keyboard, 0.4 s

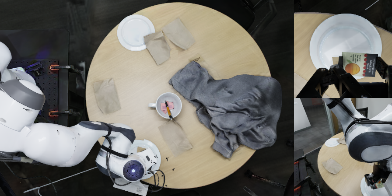R -50 1298 -132, -2 100 -2, -96 -1 29, 62. Camera 1381, 0 99 12, 100 0 0

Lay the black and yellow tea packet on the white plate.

> a1 f18 s7 x17
